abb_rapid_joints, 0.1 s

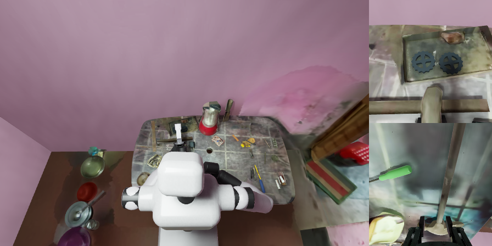R joints 2 39 -45 -132 137 -59 -75, 213 -44 52, 9 36 -93, -100 4 -8, 36. L joints -15 3 38 -89 -62 41 68, 479 57 23, 57 7 -82, 12 -99 0, 33. Camera -165 -9 1294, 54 2 -84, 0 -100 -2
T_ROB_R: MoveAbsJ [2.1,38.6,-45.4,-131.8,137.2,-59.5,-75.1], vmax, fine, tool0;
T_ROB_R: g_MoveTo 36.2;
T_ROB_L: MoveAbsJ [-15.4,3.0,38.5,-89.3,-62.2,41.2,68.4], vmax, fine, tool0;
T_ROB_L: g_MoveTo 32.5;

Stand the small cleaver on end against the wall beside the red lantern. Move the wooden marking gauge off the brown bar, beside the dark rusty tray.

T_ROB_R: MoveAbsJ [0.9,38.0,-44.3,-131.2,138.8,-59.1,-74.8], vmax, fine, tool0;
T_ROB_R: g_MoveTo 35.2;
T_ROB_L: g_MoveTo 0.0;
